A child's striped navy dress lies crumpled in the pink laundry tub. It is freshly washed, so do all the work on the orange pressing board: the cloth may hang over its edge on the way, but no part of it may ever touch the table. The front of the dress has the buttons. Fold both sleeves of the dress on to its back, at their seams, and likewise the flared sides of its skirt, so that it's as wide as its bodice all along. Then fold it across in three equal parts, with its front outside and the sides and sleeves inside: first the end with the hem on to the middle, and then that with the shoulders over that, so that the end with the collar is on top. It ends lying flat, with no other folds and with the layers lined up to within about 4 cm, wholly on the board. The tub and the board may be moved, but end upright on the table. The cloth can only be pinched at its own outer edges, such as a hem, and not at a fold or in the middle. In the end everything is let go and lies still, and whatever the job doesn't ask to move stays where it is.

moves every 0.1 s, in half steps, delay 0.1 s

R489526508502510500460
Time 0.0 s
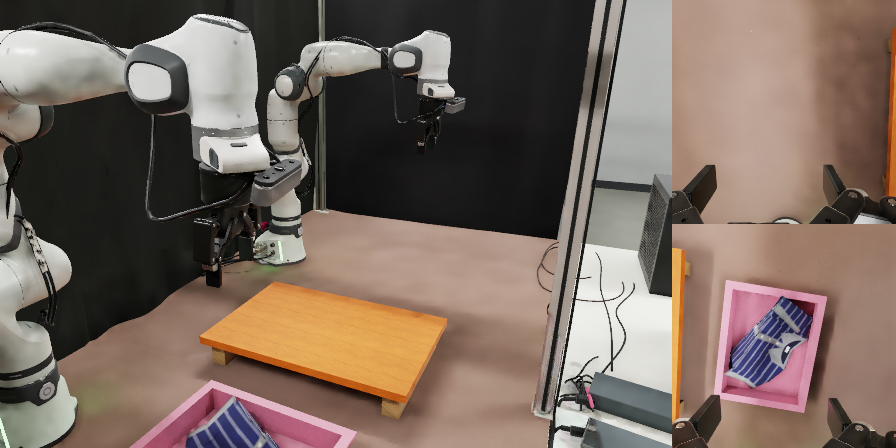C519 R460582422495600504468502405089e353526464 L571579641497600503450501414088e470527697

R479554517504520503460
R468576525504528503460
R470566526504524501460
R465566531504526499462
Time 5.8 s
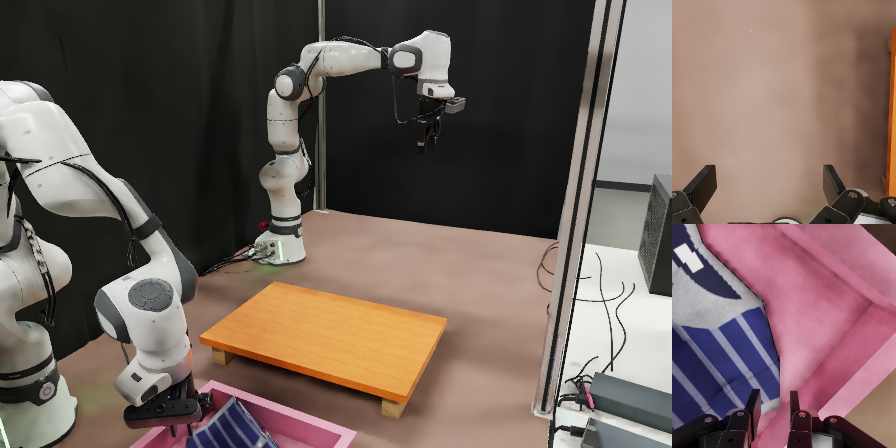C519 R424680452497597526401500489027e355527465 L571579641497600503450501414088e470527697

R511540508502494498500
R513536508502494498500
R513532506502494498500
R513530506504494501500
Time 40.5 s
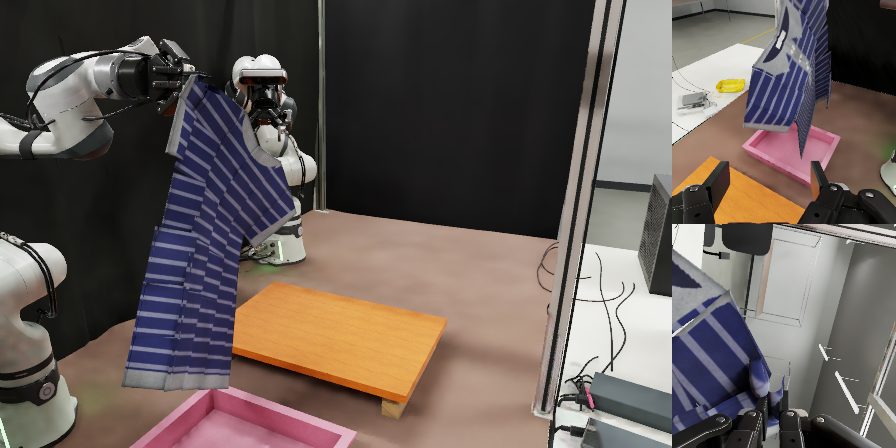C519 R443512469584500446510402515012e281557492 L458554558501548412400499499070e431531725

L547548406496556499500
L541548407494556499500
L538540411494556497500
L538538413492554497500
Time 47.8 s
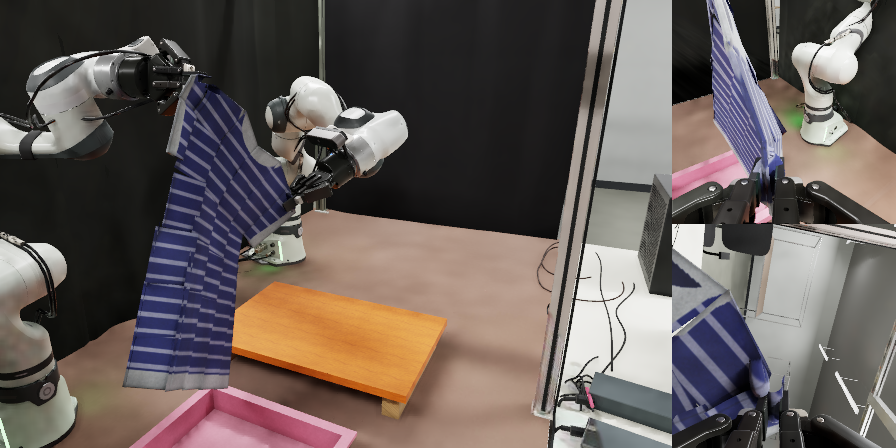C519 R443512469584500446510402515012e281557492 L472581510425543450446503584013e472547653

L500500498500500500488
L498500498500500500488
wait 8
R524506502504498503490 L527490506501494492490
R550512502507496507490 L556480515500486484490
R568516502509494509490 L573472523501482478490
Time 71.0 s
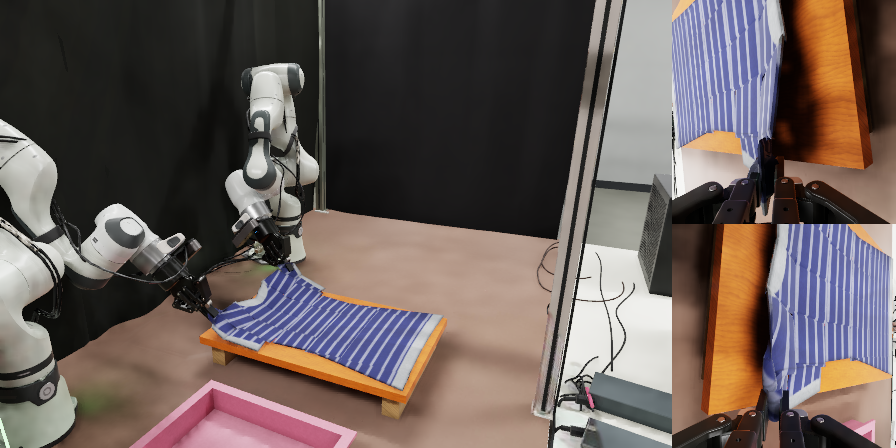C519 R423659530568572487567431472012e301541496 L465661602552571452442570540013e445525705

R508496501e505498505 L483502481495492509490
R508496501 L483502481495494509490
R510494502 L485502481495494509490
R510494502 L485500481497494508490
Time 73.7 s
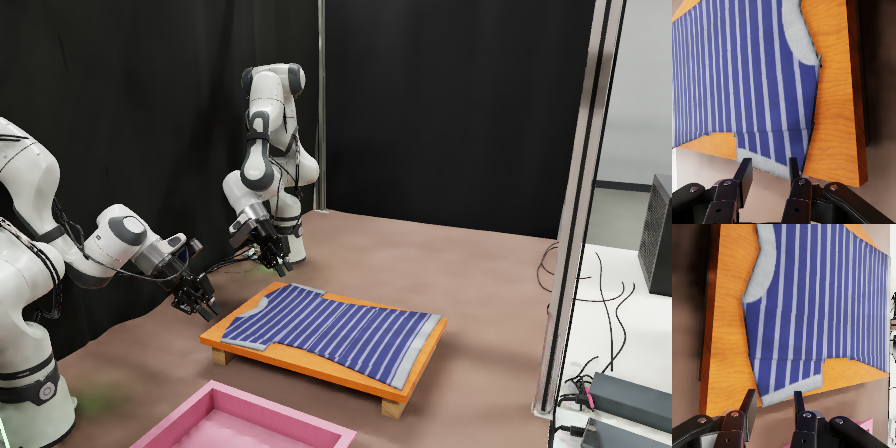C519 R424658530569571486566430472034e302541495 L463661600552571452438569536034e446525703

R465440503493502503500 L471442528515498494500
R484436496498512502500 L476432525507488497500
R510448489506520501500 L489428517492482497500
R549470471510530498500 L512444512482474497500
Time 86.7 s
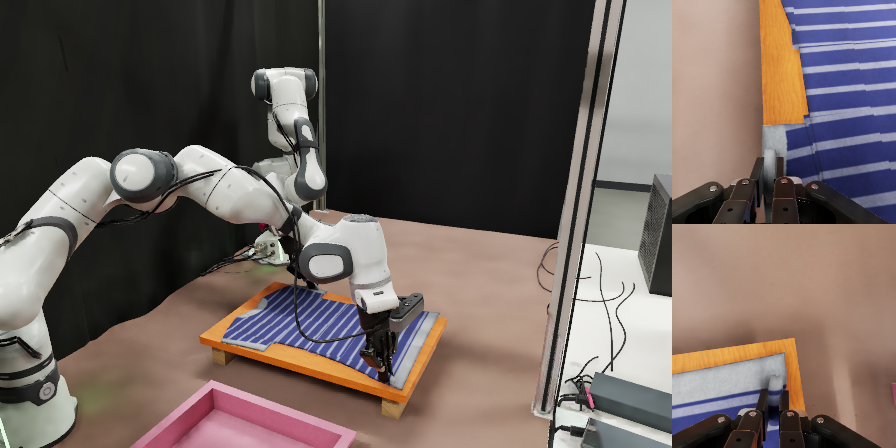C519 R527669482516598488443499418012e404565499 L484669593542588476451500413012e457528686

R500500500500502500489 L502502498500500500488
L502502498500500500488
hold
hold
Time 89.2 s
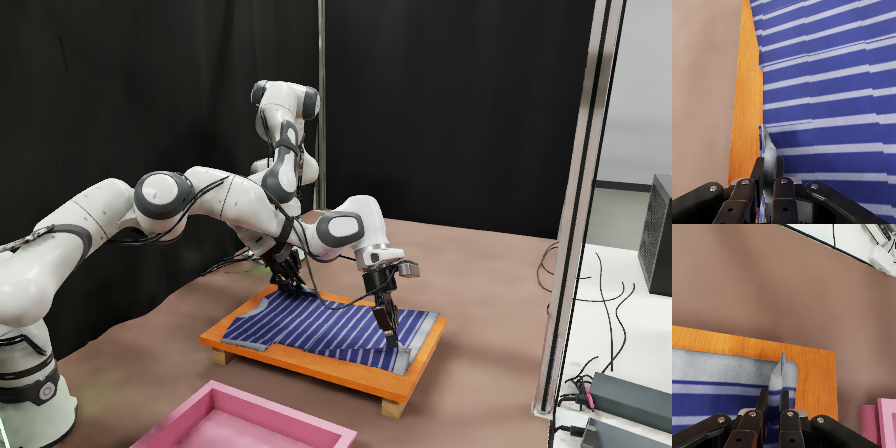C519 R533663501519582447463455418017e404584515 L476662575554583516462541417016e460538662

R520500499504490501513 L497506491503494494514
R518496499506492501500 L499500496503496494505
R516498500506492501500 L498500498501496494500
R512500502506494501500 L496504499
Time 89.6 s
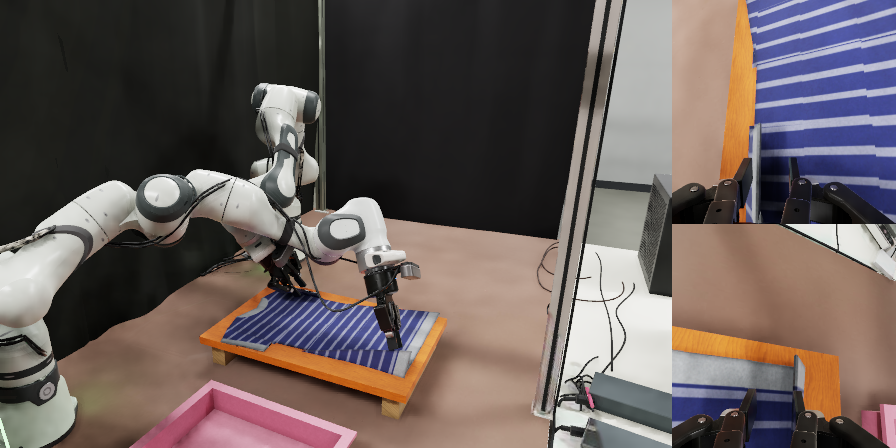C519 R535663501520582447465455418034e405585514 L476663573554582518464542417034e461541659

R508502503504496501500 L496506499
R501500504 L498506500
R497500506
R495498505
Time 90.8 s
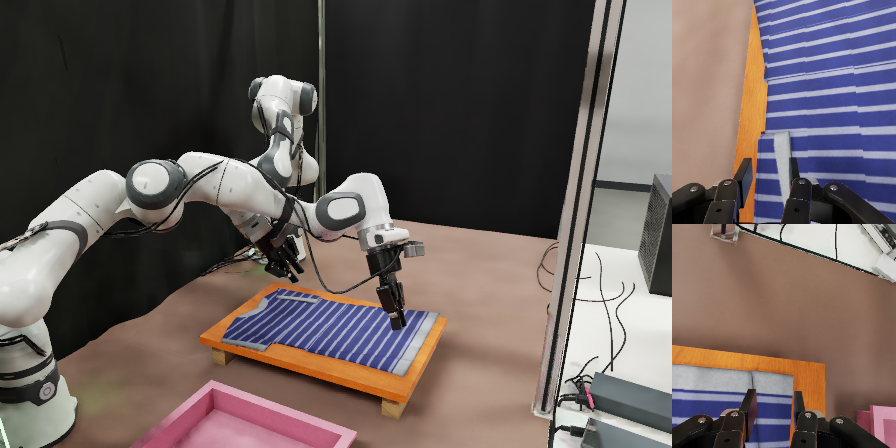C519 R535649499521588457462467414034e402575511 L475651573554584510463534413034e457535668

R448494429533520499500 L540480609474512512500
R448498429535522499500 L538482609470514514500
R452500442531518499500 L528486593474512512500
R446496441531518499500 L539482591474510512500
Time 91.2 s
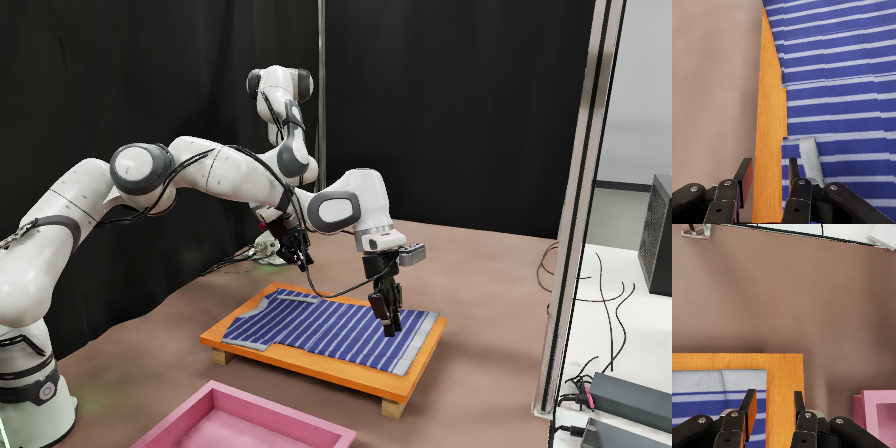C519 R531646488518593469454480414034e399565507 L481648583550587496458520412034e453528687

R437496446533518497500 L547480586472510512500
R418500465531514495500 L563484564474506514500
R400504481527510494500 L578488548478504515500
R385510509517502493500 L582494521486500514500
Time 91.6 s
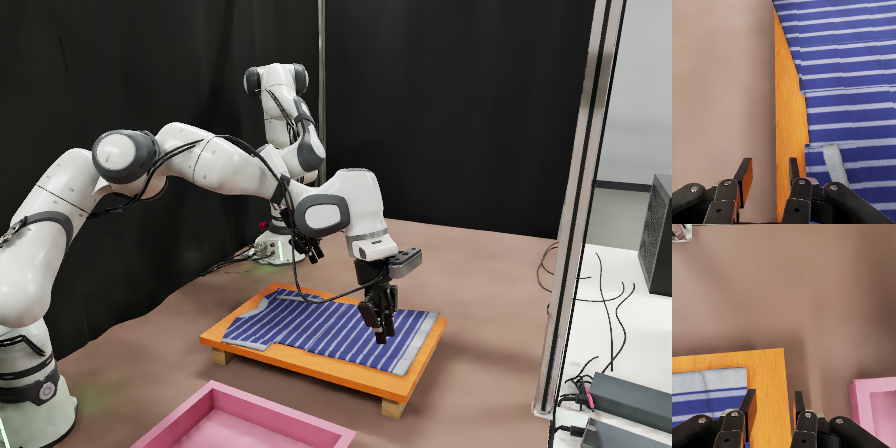C519 R525644480519596480447493415034e395556502 L489646592545588485455508411034e449525700

R375516534511498494500e394420508 L580500494490496515500
R378520544507494495500e397430513 L570506478494496513500
R378524544503494494500 L567510462498496514500
R383526539501494494500 L568514450500496514500
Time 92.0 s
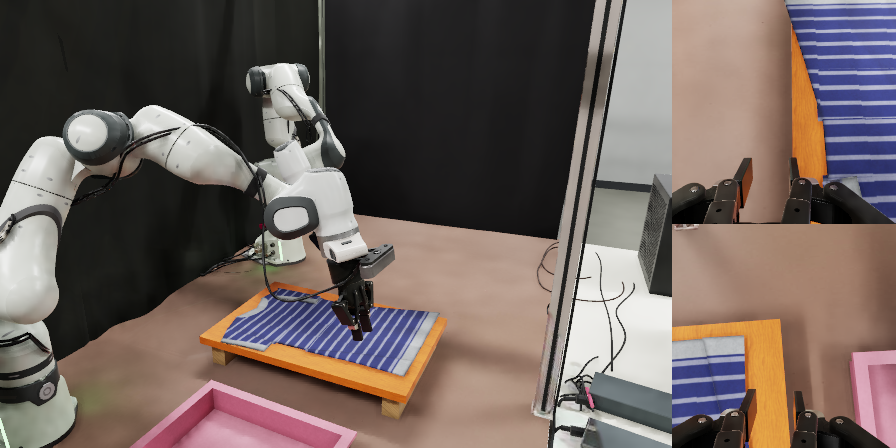C519 R513644485523596486449500414034e383546502 L502646593541590483458502409034e451525701

R384526531499494494500 L574516442500494514500
R408522516 L556514454500496510500
R408520516499498496500 L558516454500496510500
R406520518499500496500 L560514454502496510500
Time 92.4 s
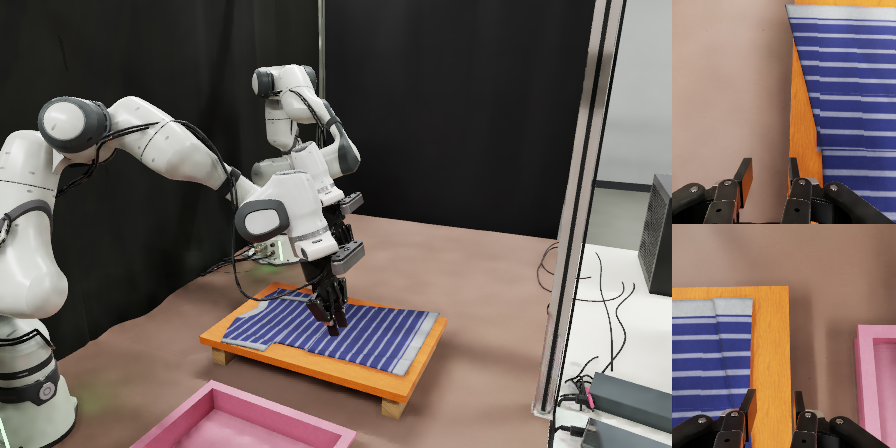C519 R500646492528595486454501411034e371540503 L512647587538591484461500408034e458526693

R399520525497498493500 L570512450502494512500
R416520520 L556508462502496510500
R413524523499500496500 L561510461502494510500
R412524521499500494500 L563512459504494511500
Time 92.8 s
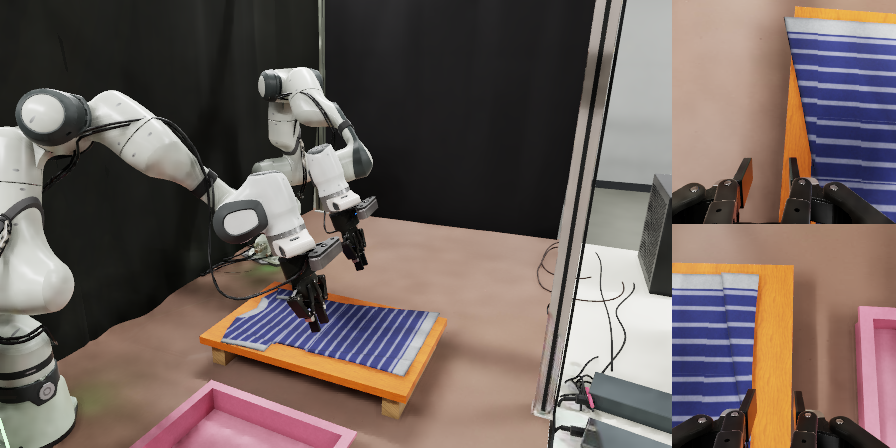C519 R490646497532594486458501409034e362535500 L521648581535593486465499407034e464528685

R403524524497500493500 L570512454504494511500
R421522516e438492509 L554510462503496509500
R418522518497500495500 L559512458502496510500
R417520516495500493500 L561512457504494513500
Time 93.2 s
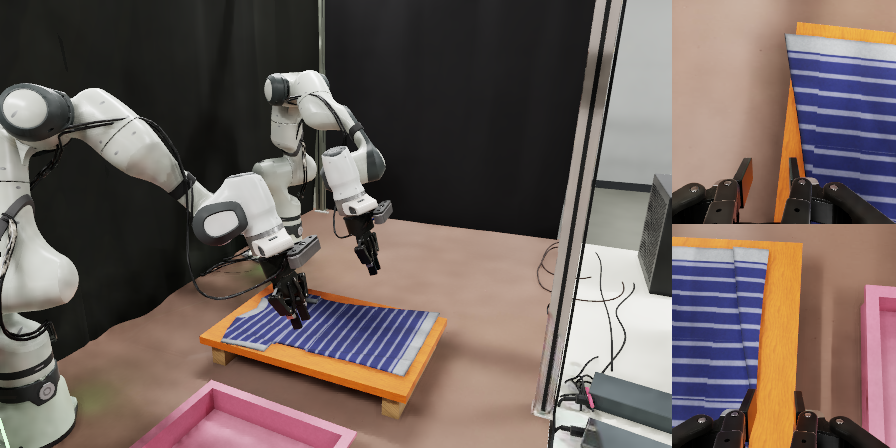C519 R478648504535593487463501407034e353533499 L530650575532594489469500405034e470532678

R408518516496500489500 L572512452504494513500
R428516507495504491500 L558510462502496510500
R426512505494504489500 L561512459502496510500
R424508505492504489500 L563514457502494512500
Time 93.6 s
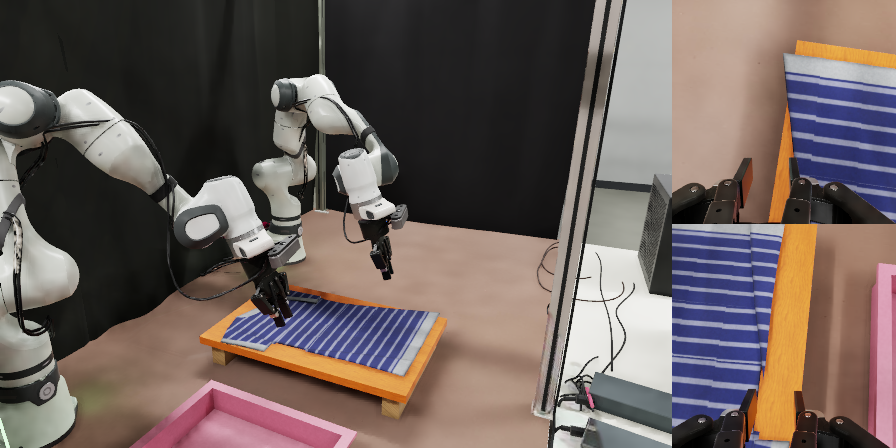C519 R469651510537592489467502406034e345532500 L538651570529595492472500404034e475536672

R418508506492504487500 L566512453502494512500
R429506499492504489500 L557510460500496512500
R436502492492506489500 L552510463500496510500
R447500488492506489500 L544510466500496510500
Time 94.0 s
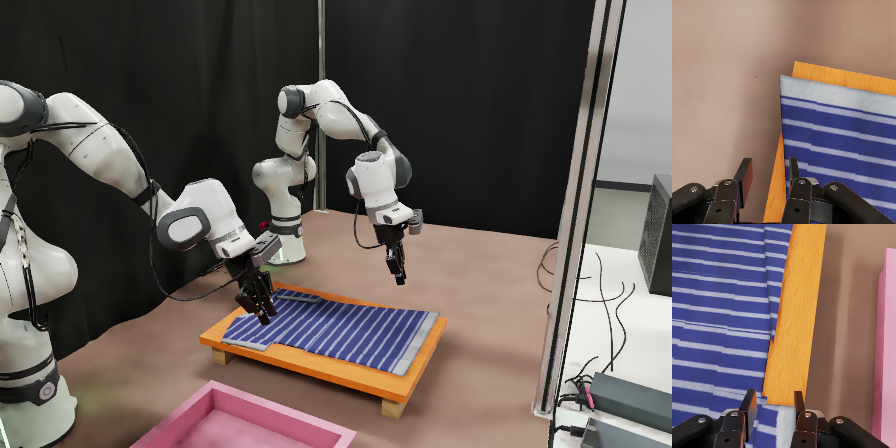C519 R459653516540591489471501404034e337533502 L547652565527596494476501403034e481541667

R451498486494508489500 L539506470500498510500
R458498485496508489500 L535506473500498510500
R462498482495508491500 L530504478500500510500
R469496479497508491500 L525504482499500508500
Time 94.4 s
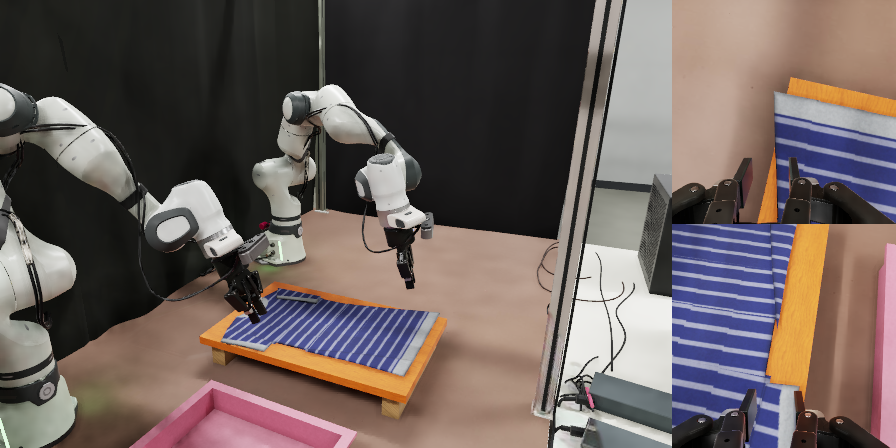C519 R453653519543590488473500404034e330534504 L552653561525597496478501402034e484545663

R471496477497508493500 L521504485499500508500
R473496478499508494500 L518504487499500508500
R475498480499508494500 L516504488499500508500
R475498480499508494500 L518504489499500508500
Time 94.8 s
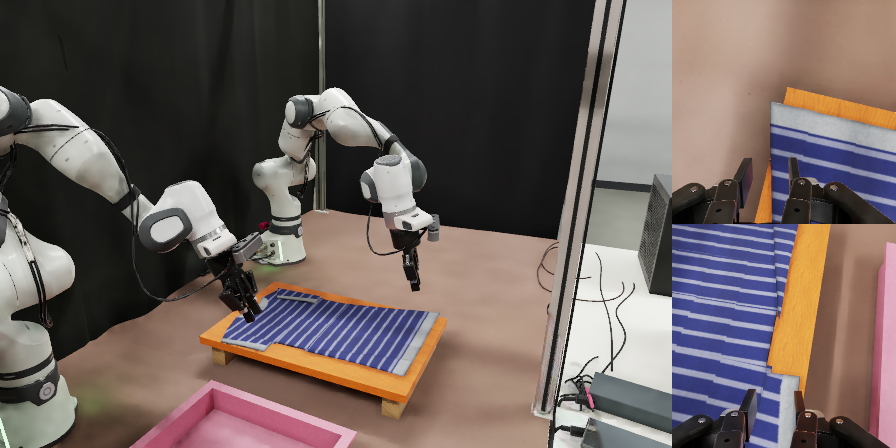C519 R450653520544589488474499403034e326535504 L555653559524597497480502402034e486548661

R479498479499510494500 L513502492499502508500
R484496475499510494500 L509502495499502508500
R488496472499510494500 L505502497499502508500
R490496472499510494500 L500500498499502508500
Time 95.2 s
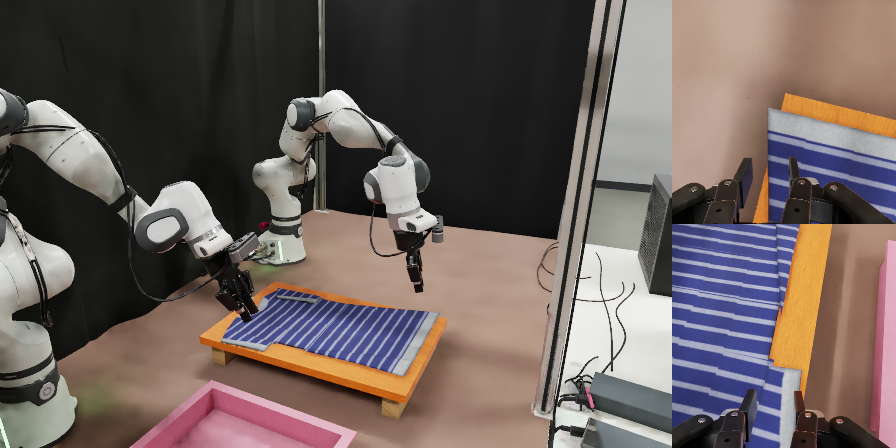C519 R448654521544589488475499403034e324536504 L557654558523597497480502402034e488550659

R492496472501510494500 L500500500497502506500
R492496472501510496500 L500500500497502506500
R491496476499508496500 L500500502497502506500
R495496483498506498500
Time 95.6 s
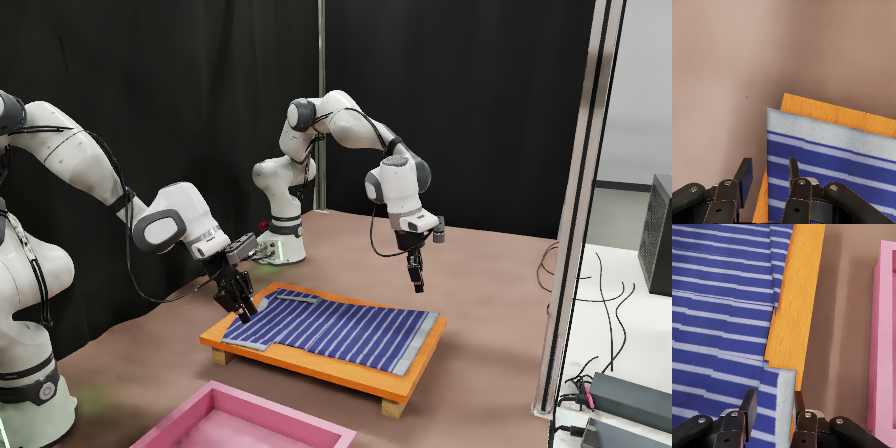C519 R448653519545588487472500404034e322536505 L557654558522598497480501402034e488550659

R497498491
L496500497
L496500497
L496500497
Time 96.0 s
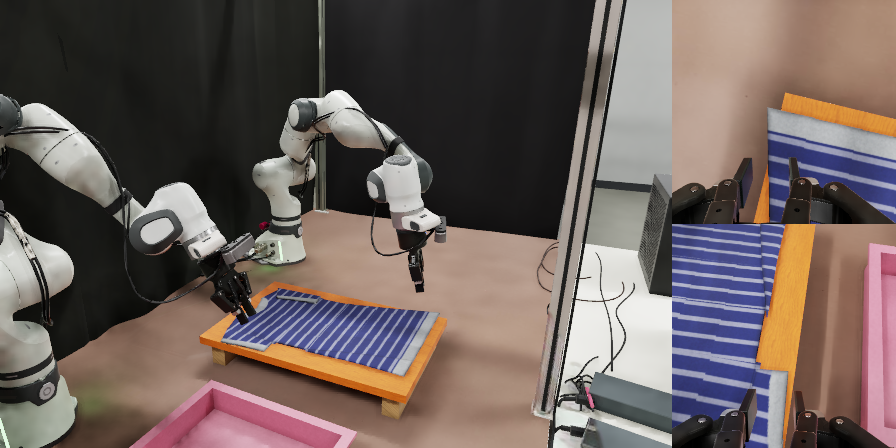C519 R447653517547587485470500405034e320537505 L558654558520598496479500402034e489550660

R499502504
R499502504
R499502504
R500502502
R499502504
R499502504
hold
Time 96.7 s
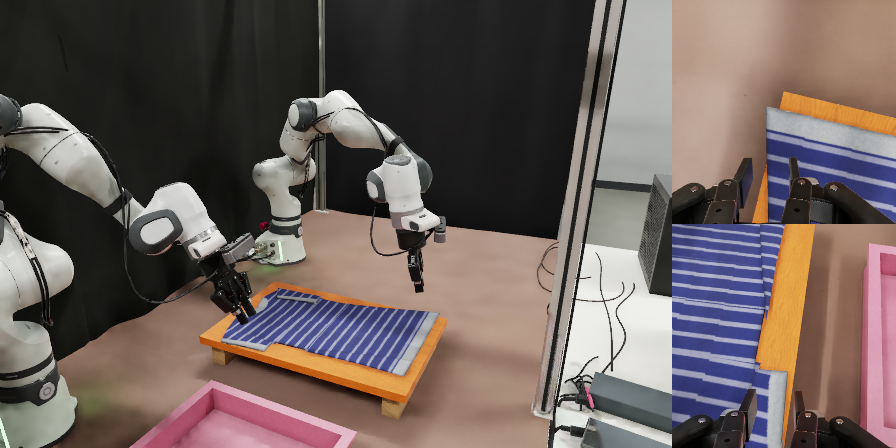C519 R447653517546587485470499405034e320537505 L557654558520598496479500402034e489550660

hold
hold
hold
hold
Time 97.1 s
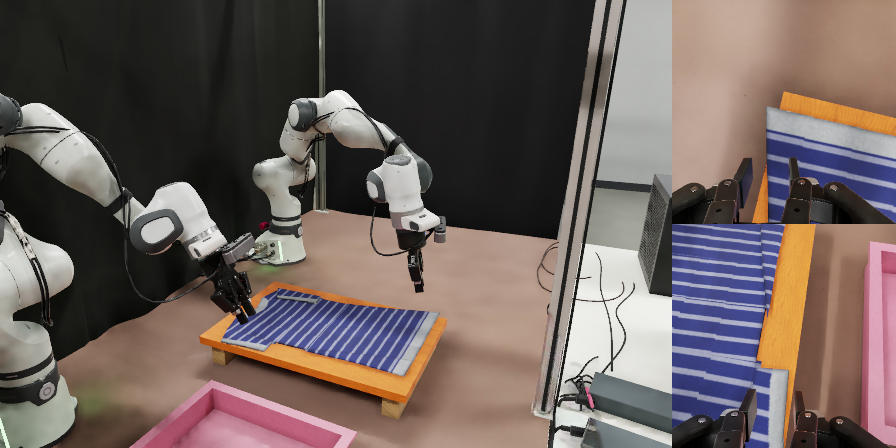C519 R447653517546588485470499405034e320537505 L557654558520598496479500402034e489550660

hold
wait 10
R501526496500506500500 L512526500
R503550494500514500500 L522554499500502500500
R503566494500520498500 L531572499
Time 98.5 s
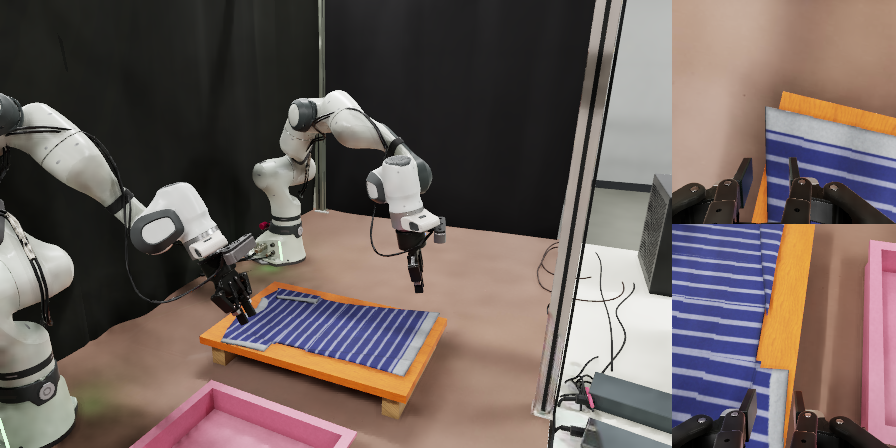C519 R447654517545588485469499405034e322537506 L557655558520598495479500402034e489550659

R504570499503518496500 L531582499
R505564505503514494500 L527578498
R505552507505510495500 L523560495
R504542511505506495500 L517542495503504496500
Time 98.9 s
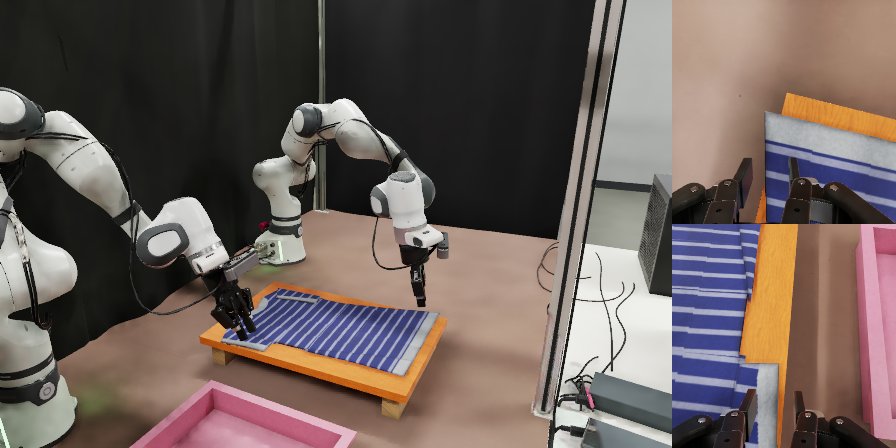C519 R447665515542588480462497407034e328539512 L560668558518598495480499402034e492555657

R506534511505504495500 L517530495503504494500
R504524513505502495500 L517516495503504494500
R504518513505502495500 L517514495
R504516513505502495500 L515514494
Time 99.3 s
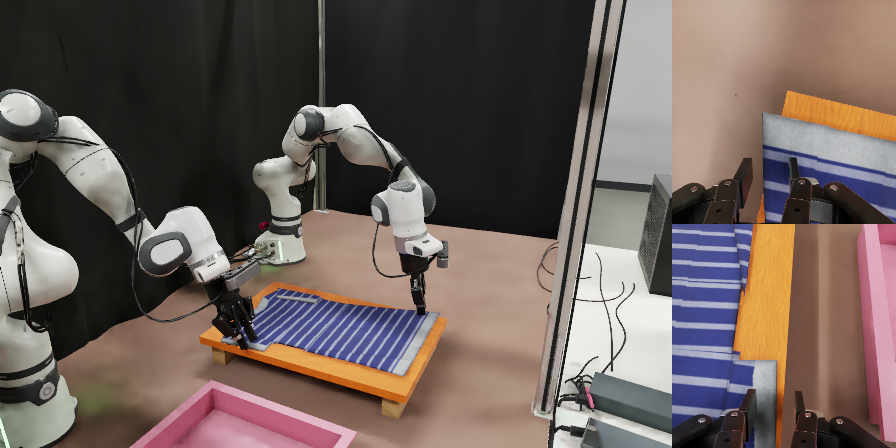C519 R447669515542588479462497408034e332540515 L560671558518598495479499402034e493557656

R502512514505502495500 L515512494
R502508512505502495500 L515512494
R502494512505502495500 L515500494
R502482512505502495500 L515488494
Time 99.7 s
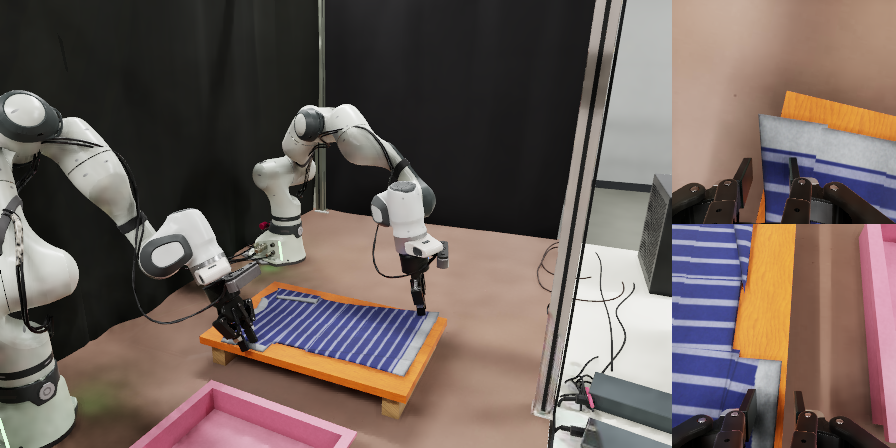C519 R448670515542588479462497408034e333541515 L560671558518598495479499402034e494557656

R502482512505502495500 L515488494
R498486512505502495500 L513490496
R495494509 L510494498
R495498507 L509496497
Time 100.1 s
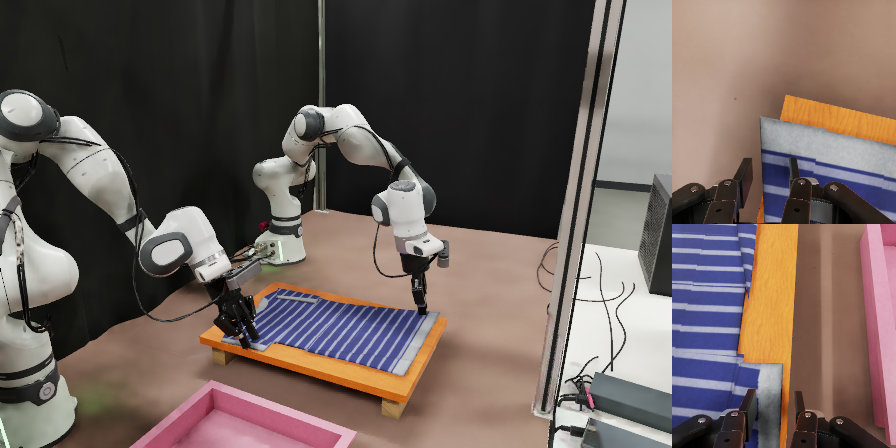C519 R448668515543588480462498408034e332540515 L561671558519598495478499402034e493557656

R495500505 L509496497
R495500505 L509496497
R495500505 L507498497
R495500503 L504500499
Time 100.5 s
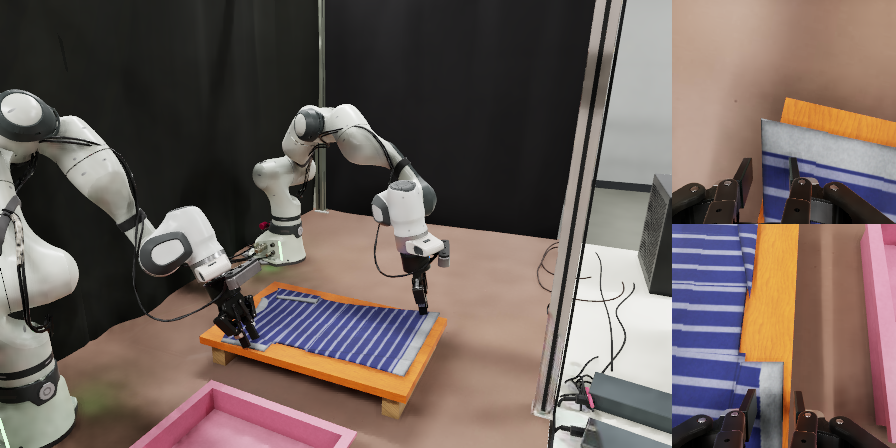C519 R448668516543588480461499408034e332540514 L561670558520598495478499402034e493557656

R496502501500502498466 L502500500502500500466
R498502498500500498466 L500500502502500500466
R501500496500500498469 L500500502502500500468
R503500496500500498480 L500500502502500500478
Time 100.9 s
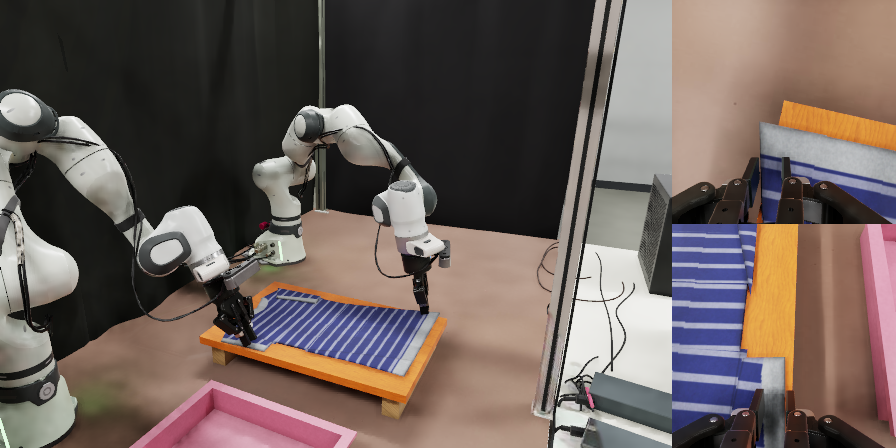C519 R447669517544588481460500408016e332540514 L562670557521598495478500402018e493558655

R502500498500500500489 L500500502500500500487
R502500500500500500489 L500500500500500500489
R502500500500500500489 L500500500500500500489
L500500500500500500489
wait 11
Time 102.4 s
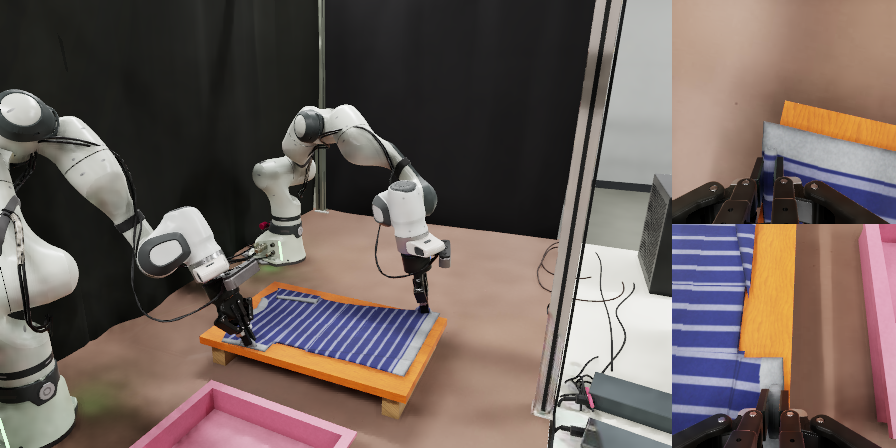C519 R448669516544588481460500408011e332540514 L562670558521598496478501402012e493558655

R503480509489500506490 L497482495508502489490
R506462513478500511490 L493462491517506478490
R509446520469500516490 L487446482525508469490
R514432526461500516490 L480438473528508466490
R518432531457502516490 L477438466528510466490
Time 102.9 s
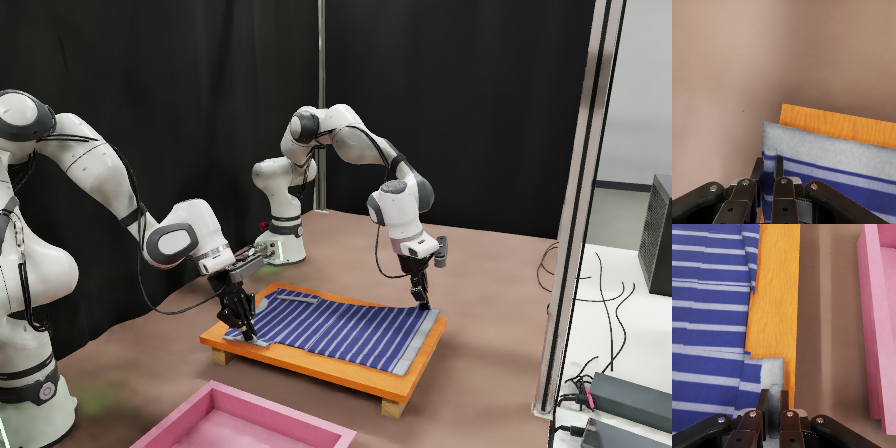C519 R448665518538589475461491408011e330541515 L561666556530595504474512404012e490558652

R519436535455502515490 L479446462529512466490
R524448540455504513490 L483460455529514472490
R527462547457504514490 L484476447528516476490
R530488553466506511490 L481502436525520484490
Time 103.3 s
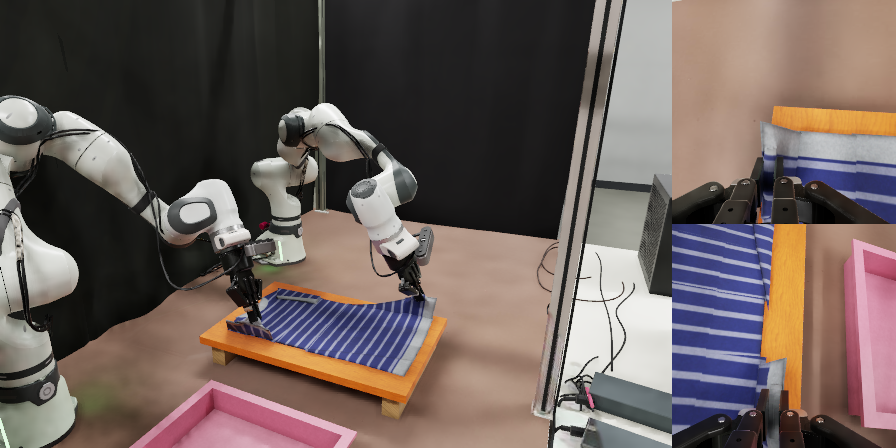C519 R451657525531586460463472411011e328546521 L557657551546587515470531410012e482560646

R533506560472506508490 L482522431522524491490
R530532557479506505490 L484546433518528503490
R526550553484506502490 L489562438515530508490
R515544535488504500523 L498550457511522510523
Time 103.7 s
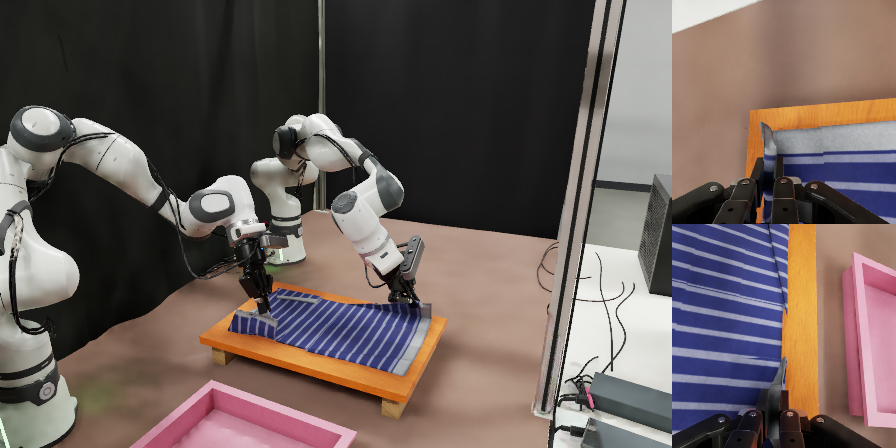C519 R456658533527583451463462415011e334552528 L552659542553583518462542418012e479568639

R507530521490504500523 L502534474505512509523
R498516512494504501523 L500516484503506507522
R494508511496504501513 L499506492501504506514
R492506513 L497502495501502506505
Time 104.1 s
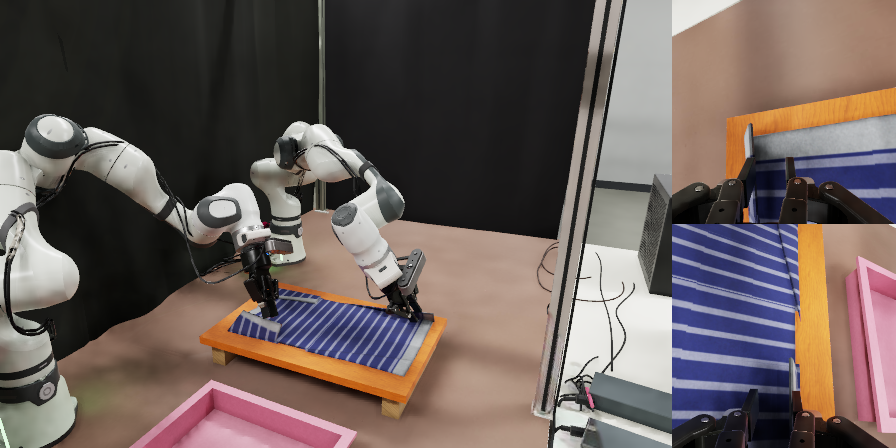C519 R458662535528580447462459417033e337557533 L553664539553583518456544422032e480574636

R490506511 L494504497499502506500
R492506511 L494508497499502506500
R497504506 L496508499
L498508500
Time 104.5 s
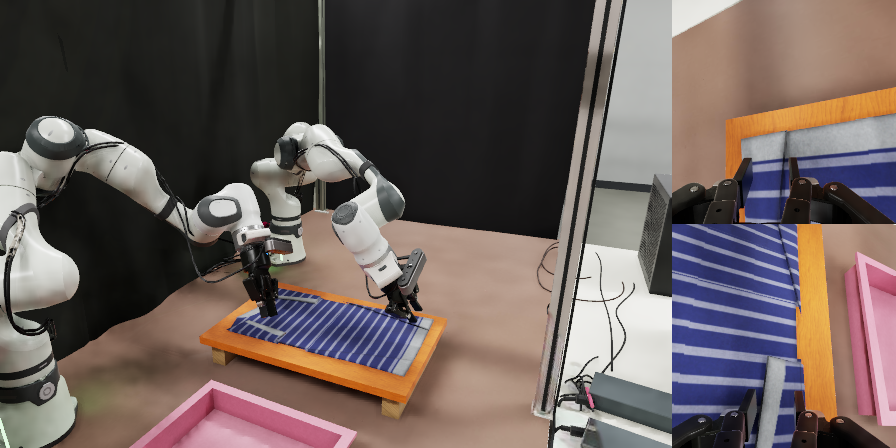C519 R457662536527580446461458418035e336559534 L553663538552584517455544423034e480575636

L498504500
hold
hold
R493456509 L487458494
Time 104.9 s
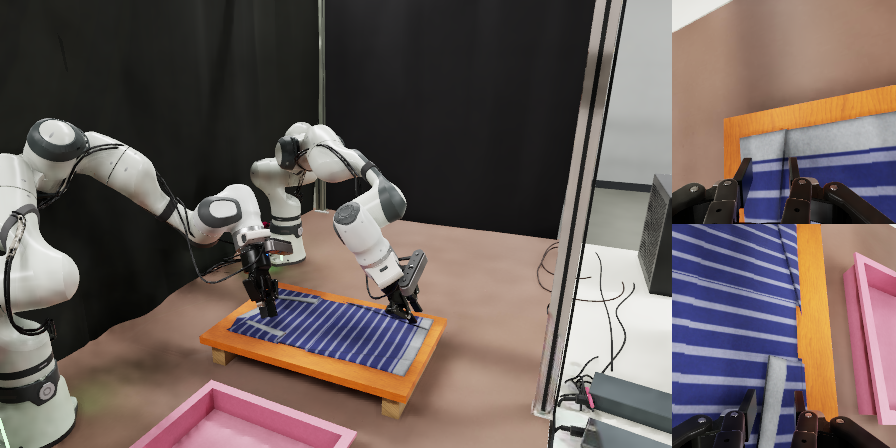C519 R457662537527579445460457419035e336560535 L552664538551584517454544423034e481575636

R487416518504498503500 L479416491498502502500
R477404505510498503500 L480410487497514504500
R468410487517498507500 L481416489497526504500
R457438461523500510500 L487446492495538505500
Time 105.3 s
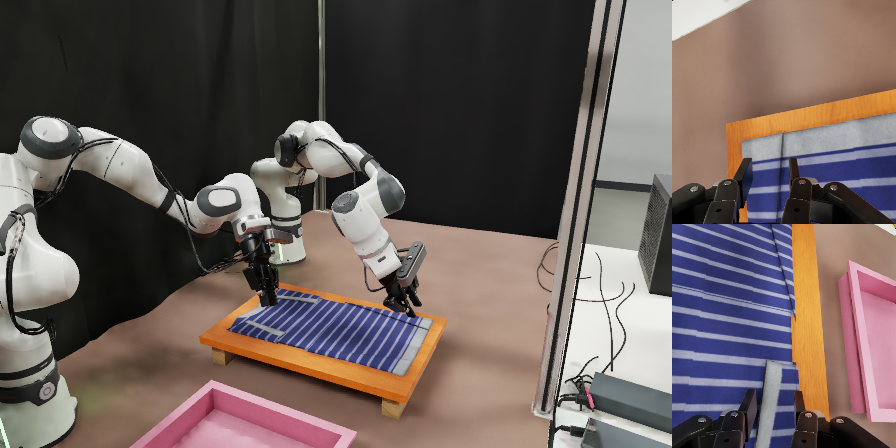C519 R457653539527580447460459418035e333558533 L551656535551585513451541424034e480573637

R449464438526500512500e473410409 L493478495495546507500
R445482425530500513500e475410401 L496496501493552509500
R445494425532498513500 L497502506493554509500
R444502429535498511500 L495500505493554509500
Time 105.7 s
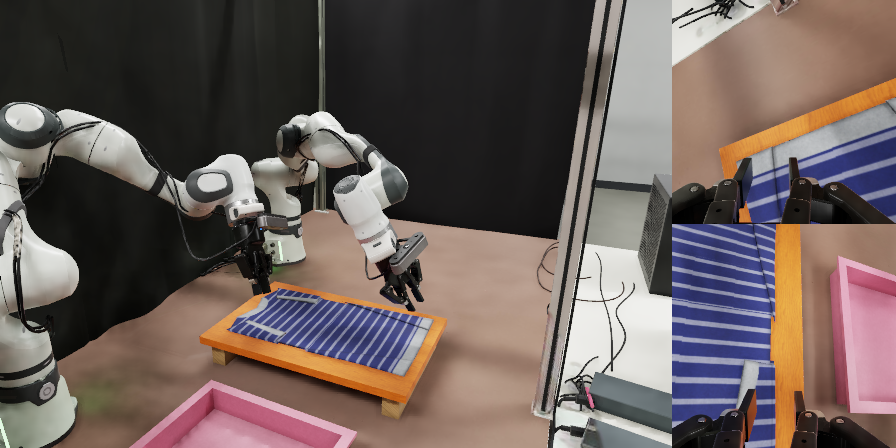C519 R453642530524586456459468415035e328547522 L551652529548588496431535437034e483566642

R444508433535498511500 L491496507493554507500
R445510435535498511500 L487496504493556507500
R445512435535496511500 L485496504493556507500
R447514433535496511500 L485498504493556509500
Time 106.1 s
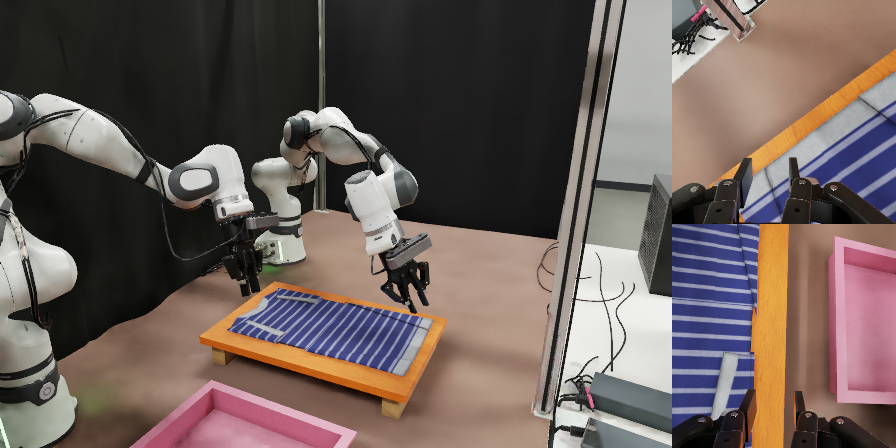C519 R448639522521592468459478411035e324540512 L552652526542589482416530454034e487562647

R448516431533498509500 L485500504493554509500
R448516429531498509500 L485500504493554509500
R448516427529498508500 L486500502493554509500
R447516425527498508500 L484502498493554509500
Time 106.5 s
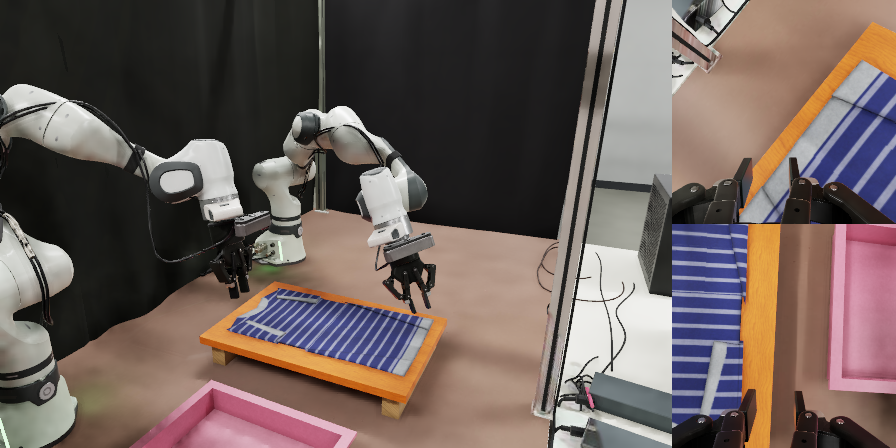C519 R443635514517597485460493409035e318536502 L553651523531589467406524478034e493561652

R445514421525500508500 L485506494493554509500
R441514420525500508500 L488512488493556509500
R437514420525500510500 L488514484490556511500
R437514426523500512500 L491514480490552511500
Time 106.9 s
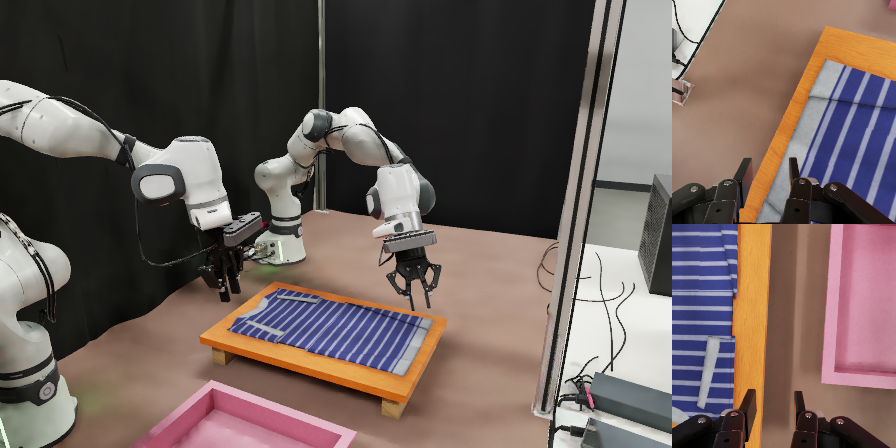C519 R440632505515599499460506409035e313535496 L552650522516589458402519504034e500562657

R439518434521500511500 L495514479491546509500
R444522445517500511500 L495514479493538507500
R451530462511500510500 L492516485497526506500
R453534466509500509500 L490514488499522506500
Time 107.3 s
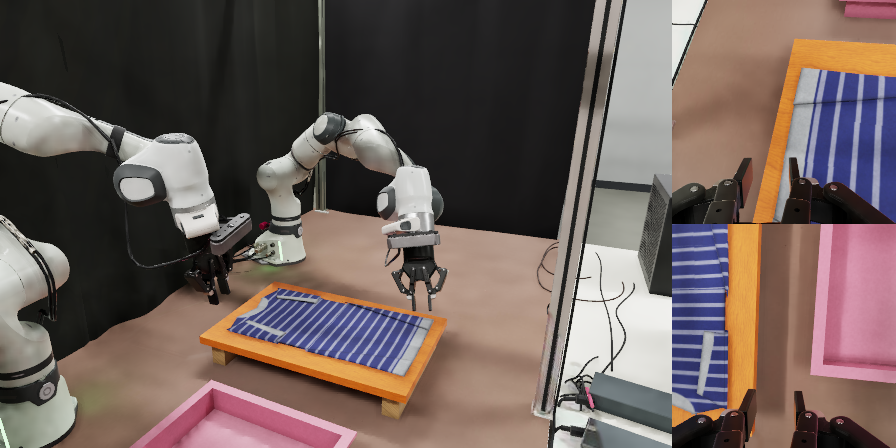C519 R436628496514599510459515410035e309536493 L553650520503587450405517524034e507568659

R456536471509500509500 L487514490501518504500
R456536471508500511500 L487512494501518504500
R458536471508502511500 L488514496501516504500
R458536471508502511500 L490514497501516504500
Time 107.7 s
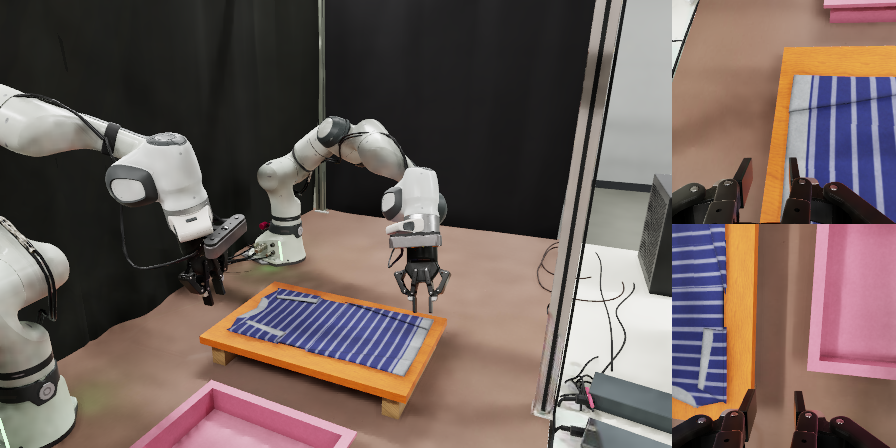C519 R434627493513598514459519411035e307537493 L552650518497586448407516533034e510571659

R458538473506500511500 L492516499503516505500
R460538474507500509500 L490516498503516505500
R463540478505500509500 L490516498503512505500
R464542482503500509500 L490514500504508503500
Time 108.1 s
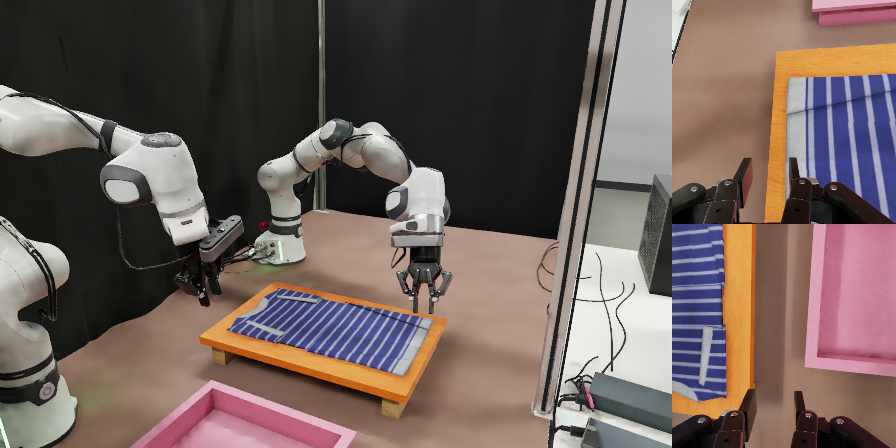C519 R433626491513598518459522411035e307537492 L553650517492585448409516539034e511574659

R466544487500500510500 L490516502504504503500
R465544489500500510500 L487516504506502503500
R467544489500502510500 L487514506506502503500
R467544489500502510500 L489512504
